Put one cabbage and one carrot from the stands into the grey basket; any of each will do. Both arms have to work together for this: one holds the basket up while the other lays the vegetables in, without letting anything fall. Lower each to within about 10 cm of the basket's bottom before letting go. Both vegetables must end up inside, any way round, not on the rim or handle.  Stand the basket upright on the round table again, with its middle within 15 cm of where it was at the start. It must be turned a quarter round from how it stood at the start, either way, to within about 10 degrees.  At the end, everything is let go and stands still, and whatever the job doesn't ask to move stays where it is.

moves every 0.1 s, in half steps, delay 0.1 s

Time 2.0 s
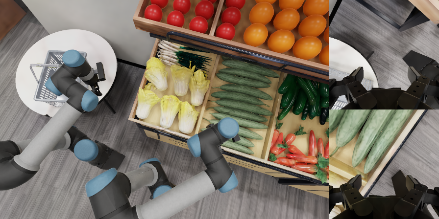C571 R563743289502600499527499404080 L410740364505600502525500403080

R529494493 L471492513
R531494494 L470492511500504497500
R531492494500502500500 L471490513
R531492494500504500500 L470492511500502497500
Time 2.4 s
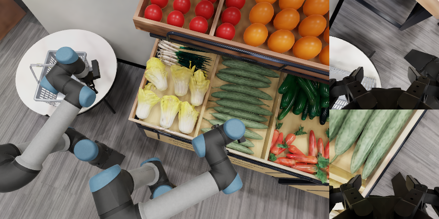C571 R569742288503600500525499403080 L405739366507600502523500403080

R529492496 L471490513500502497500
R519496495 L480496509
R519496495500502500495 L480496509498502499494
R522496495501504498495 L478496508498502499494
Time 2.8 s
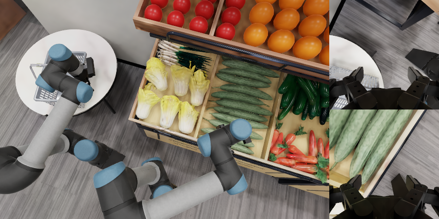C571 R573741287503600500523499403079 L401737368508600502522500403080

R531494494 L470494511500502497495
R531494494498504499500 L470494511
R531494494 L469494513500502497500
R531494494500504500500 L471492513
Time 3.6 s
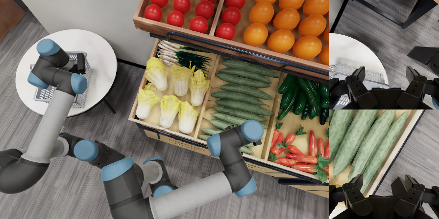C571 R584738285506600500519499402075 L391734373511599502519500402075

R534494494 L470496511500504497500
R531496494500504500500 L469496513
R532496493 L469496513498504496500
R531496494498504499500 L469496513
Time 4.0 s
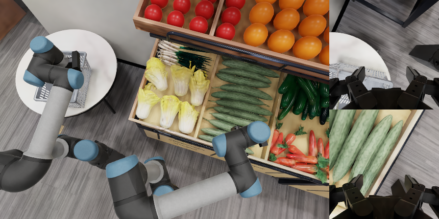C571 R589737284506600500517499401075 L385733376513599503517500402075

R532496493 L471496513498502496500
R531496494501504498500 L471494513500502497500
R532496493500504500495 L470496511500504497495
R531496494500504500495 L470498511500504497495
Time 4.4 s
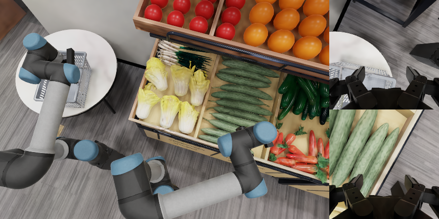C571 R595735283507600501515500401074 L380732378515599502515500401075

R532498493500504500495 L470498511500502497495
R532498493 L470498511
R532498493500504500500 L469498513500502497500
R531496494500504500500 L469498513
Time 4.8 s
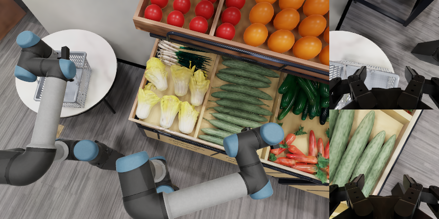C571 R601734282507600501513500401069 L375731381517599503514500401070

R531498494 L470498514498504496500
R531498494501504498500 L471498513
R532498493 L470498511498504496500
R532498493500504497500 L470498511
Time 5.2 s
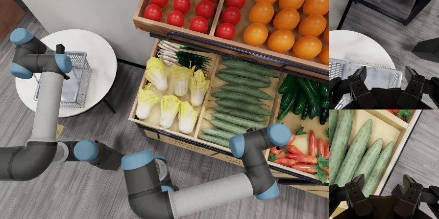C571 R606734281508600501511500401069 L370730383518598502512500401070

R534498494 L470500511500504497500
R532500495500504500500 L470500511500502497500
R532500493500504500500 L470500511498502496500
R532500493 L469500513498502496500
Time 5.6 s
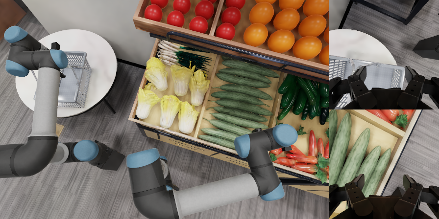C571 R612733281509600501509500400069 L364729385520598502511500401070

R532500493500504500500 L469502513
R531498494 L469500513500504497500
R519500495 L481500508
R519500495500504500495 L481502508
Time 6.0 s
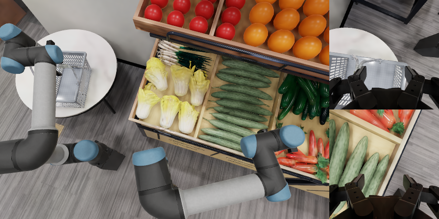C571 R617732280510600501507500400069 L359729388522598502508500400070

R522502495500504500495 L478502508498502496500
R532502493 L470502511
R532502493498504499500 L470502511499502494500
R532502493 L470504511
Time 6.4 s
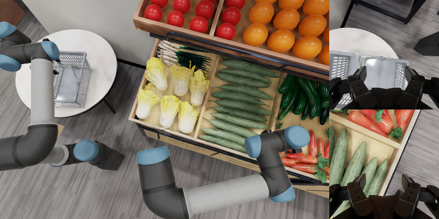C571 R622732279510599500505500400064 L355729390524597501507500400070

R531500494 L469502513500504497500
R534500494500504500500 L469502513
R534500494 L469502513498504496500
R522502495 L481502508
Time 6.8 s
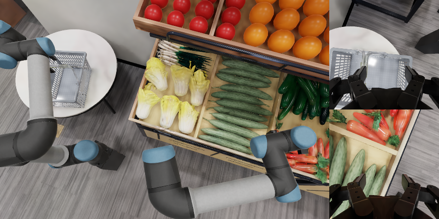C571 R628732278511599500503499400064 L349729393525597501505500400070

R521502494 L481502508498502496494
R522502495500504500500 L478502508500502497494
R532502493 L470502511500502497494
R531502494 L470502511500502497500
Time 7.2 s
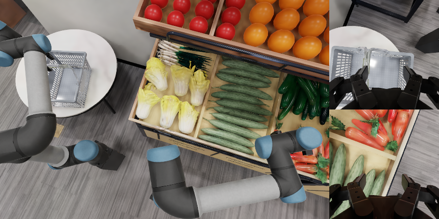C571 R632731277512599500501500400064 L345728394527596501504500400064

R532502493500504500500 L470502511498502496500
R531502494 L469502513
R532502493500504500500 L469502513498502496500
R532502493500504500500 L469502513500504497500
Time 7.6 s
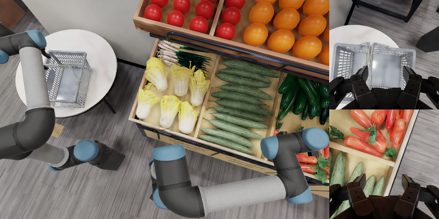C571 R638731276512599500499500400064 L340728397529596501503500400064

R521504494 L479504506
R521504494500502500495 L481504508500502497500
R524502493498502499495 L478504508498502496500
R532502493 L469502513
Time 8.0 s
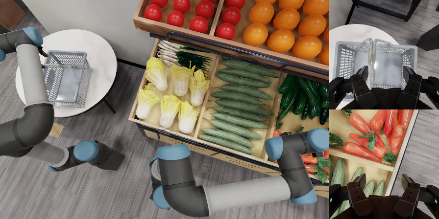C571 R642731275513599499498500400060 L336728399530595500501500400064

R532502493500504500500 L470502511498502496500
R532502493500504500500 L470502511
R532502493 L470504511498502496500
R532502493500504500500 L469502513498504496500
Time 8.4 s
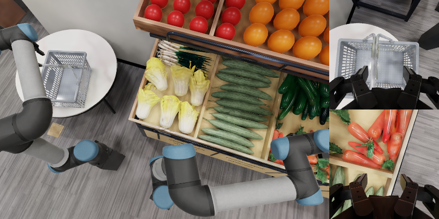C571 R648731274514599499496499400060 L331728401532595500500500400064

R532502493 L469502513499504494500
R519504495 L478502508
R519504495500504500500 L479504506
R524504493 L478504508498502499500
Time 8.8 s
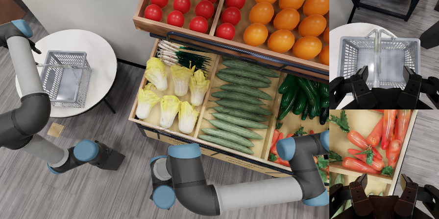C571 R652731274514599499494500400060 L326728403534594499498500400064

R532502493 L470504511500502497500
R532502493500504500500 L469504513498504496500
R531504494 L469502513
R532504493498504499500 L469502513498504496500
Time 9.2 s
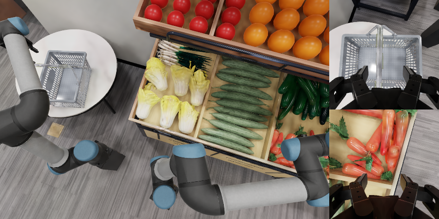C571 R658730273515599499492500400060 L321728406535594498496500400064

R532504493498504499500 L470504511
R530502491 L470504511499502494500
R521504494 L479504506
R519504495500502500495 L489504501
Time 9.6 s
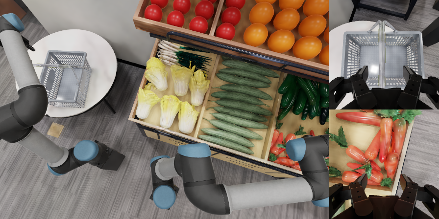C571 R663730272516599498490500401060 L316728408537593498495500400064

R519504495500502500495 L498504499
R524502493 L498504499
R521502494500504500500 L498504499
R518504494
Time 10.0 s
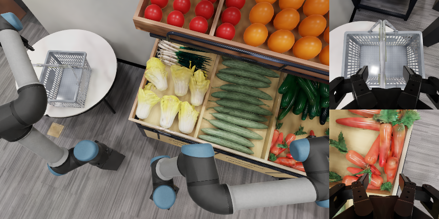C571 R667730271517599498489500401055 L316728408538593498495500400064

R517504496
R517504496
R514504496
R511506496
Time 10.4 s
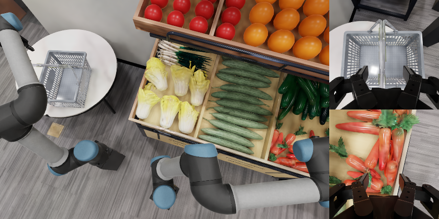C571 R670730271517599498488500401055 L316728408538593498495500400064

R511506496499502502500
R511504496
R508504496
R507504498
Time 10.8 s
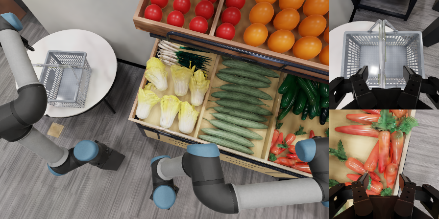C571 R671729270517598497487500401055 L316728408538593498495500400064

R507506498
R507504498502502501500
R505506497
R505504497
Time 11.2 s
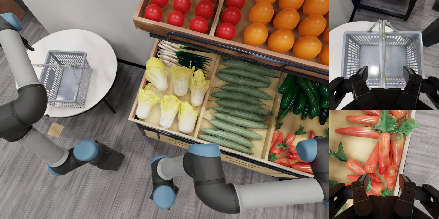C571 R672729270517599498486500401055 L316728408538593498495500400064

R505506497
R505504497
R505506497
R505504497
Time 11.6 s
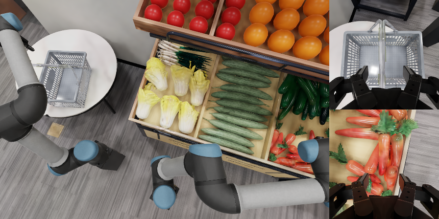C571 R673729270517599498486500401055 L316728408538593498495500400064

R505506497
R505504497
R505506497
R504504498500502500500
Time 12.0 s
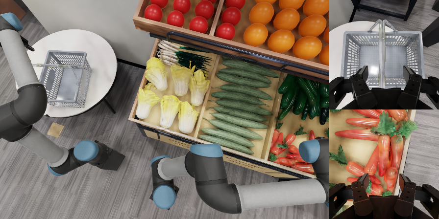C571 R674729270517598498486500401055 L316728408538593498495500400064

R501506498
R501504498
R498504499
hold
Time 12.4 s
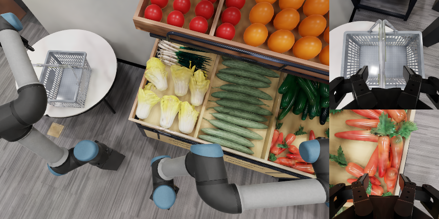C571 R675730270517598498485500401055 L316728408538593498495500400064

hold
hold
hold
R504506498 L504510501500500500491
R508512499 L509522502500500497491
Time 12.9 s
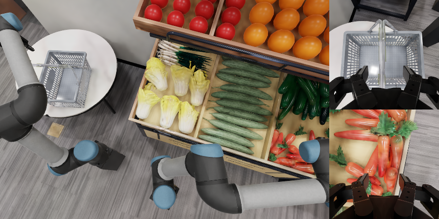C571 R675730270517598498485500401055 L316728408538593498495500400063

R511516499 L513530503499500494491
R511518499 L515528504
R511518499 L515526504501500496500
R511520499 L515528504501500496500
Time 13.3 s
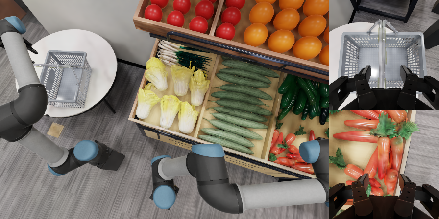C571 R677732269517598498485500401055 L318735408541591497495499400055

R511520499 L516524506502500494500
R508518499 L512518505
R511518499499502502500 L512518505501502496500
R511518499 L513520503
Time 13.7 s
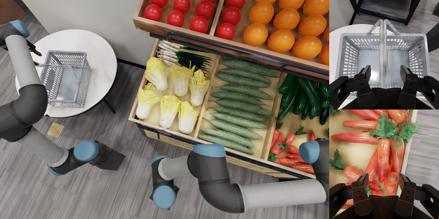C571 R678735269517598498485500401055 L319739409544590497495499400055

R514520499 L517524504501500496500
R511520499 L517526504501500496500
R513520500 L516524506
R511520499 L516524506501502496500
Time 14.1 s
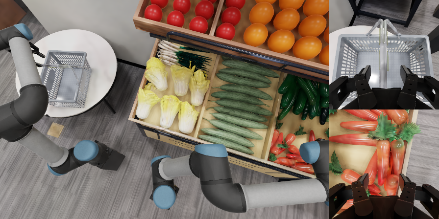C571 R680738269517599497484500401055 L322745409546588497495499400055

R513520500 L518526507
R508516499 L513516506501500496500
R511518499500502500494 L512516505501500498495
R511520499500502500494 L512514505501500498495
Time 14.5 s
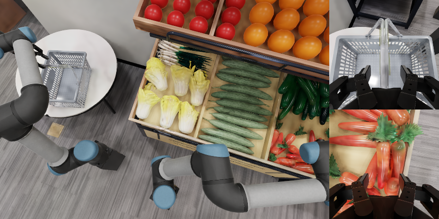C571 R682740269517599497484500401054 L324749410549587497495499400054

R516522500500502500494 L513520503501500498495
R514522499 L513516503
R514520499 L513514503
R511518499 L512510505
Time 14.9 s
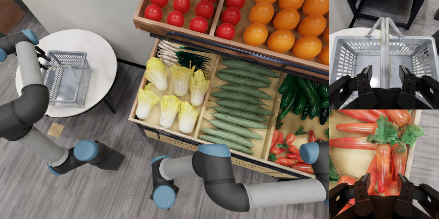C571 R684743269517599497483500401049 L326753410550587497495499400050

R510516500 L510508503
R506512499 L507502504
R507512498 L507500501
R507512498 L507500504
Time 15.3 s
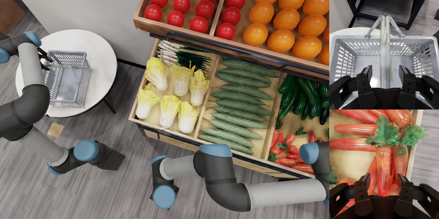C571 R685745269517599497483500401049 L327755410550587497495499400050

R508512499 L509502502
R508512499 L507500504
R508512499 L509500502
R508510499 L507500504
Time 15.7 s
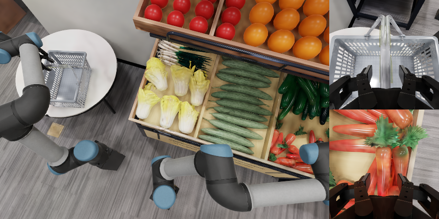C571 R686747268517599497483500401049 L327756410550587497495499400050

R507508501500502500500 L509500502
R506508499 L506498502
R506508499 L506498502
R506508499 L506496502
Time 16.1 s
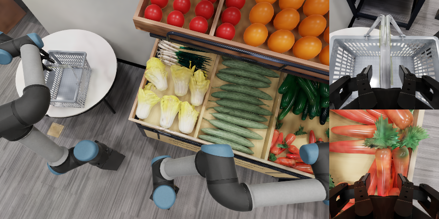C571 R687748268517599497482500402049 L328757410550587497495499400050

R506508499 L506496502
R506508499 L506496502
R506508499 L506498502
R506508499 L506498502
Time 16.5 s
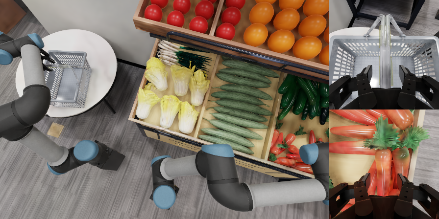C571 R688749268517599497482500402049 L328758410550587497495499400050

R506506499 L506498502
R506506499 L506496502
R506508499 L507496504
R506508499 L507496504
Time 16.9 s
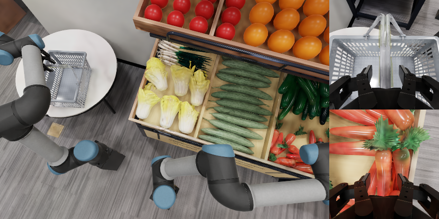C571 R688750268517599497482500402049 L329759410550587497495499400050

R506508499 L505496504
R503506500 L503496503
R503504500 L503494503
L503494503
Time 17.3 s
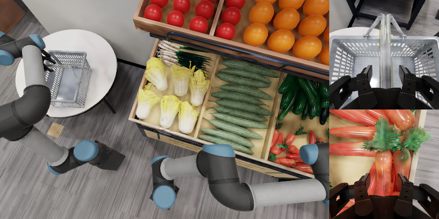C571 R689751268517599497482500402049 L329759410550587497495499400050

L503492503
L503492503
L503494503
L502496501
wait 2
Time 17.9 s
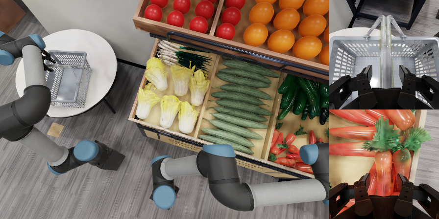C571 R689751268517599497482500402049 L330758410549587497495500400050

hold
hold
R502510501 L500500500500500497460
R504518501 L500500500500500497460
R504524501 L500500500500500500460
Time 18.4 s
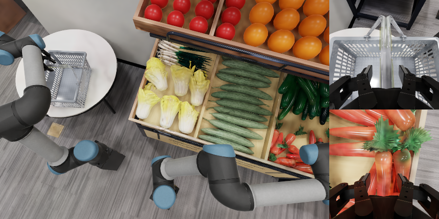C571 R689752268517599497482500402049 L330758410550586497495500400034

R503524503 L499502502500500500467
R503522503 L500502500500500500482
R502520501500500500495 L500502500498500499482
R502518501500500500495 L498502499500500500482
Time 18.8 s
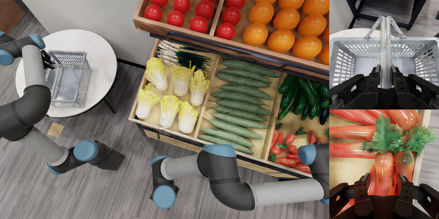C571 R690755268517598497482500402048 L330758410550587498495500400018

R499518502500500500495
R502514501
R500514500
R500512500
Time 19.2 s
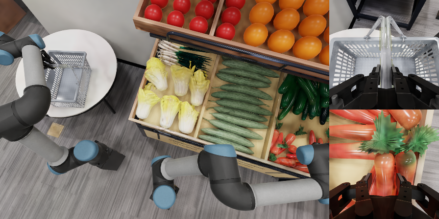C571 R691758268517598497482500402044 L330758410550587498495500400018

R499512502
R499508502
R499508502
R499508502
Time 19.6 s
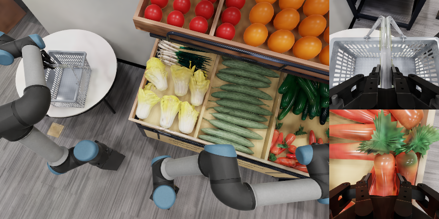C571 R691759268517598497482500402044 L330758410550587498495500400018

R500510500
R500510500
R499510502
R499510502
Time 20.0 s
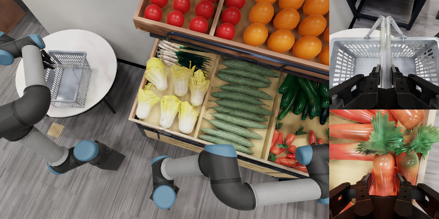C571 R691760268518598497482500402044 L330758410550587498495500400018

R499510502
R499510502
R499510502
R497510500
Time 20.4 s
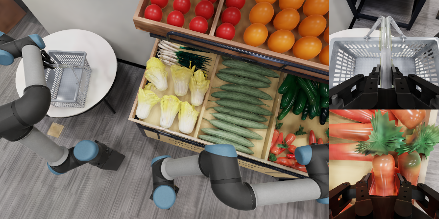C571 R691761268517598497482500402044 L330758410550587498495500400018

R499508502
R499508502
R499508502
R497506500
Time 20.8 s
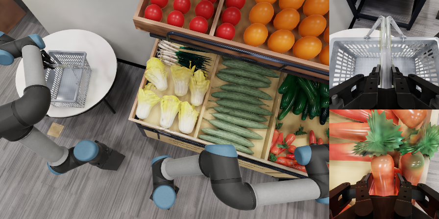C571 R691762268517598497482500402044 L330758410550587498495500400018

R497506500502500501460
R497502500502500501460
R497502500500500503460
R497502500499500502467
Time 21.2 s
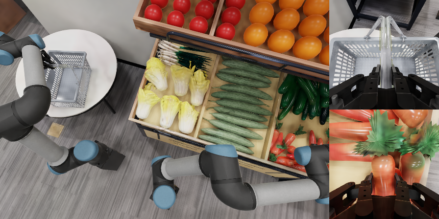C571 R691763268517598497482500402032 L330758410550587498495500400018

R497502500499500502468
R499502502500500500468
hold
hold
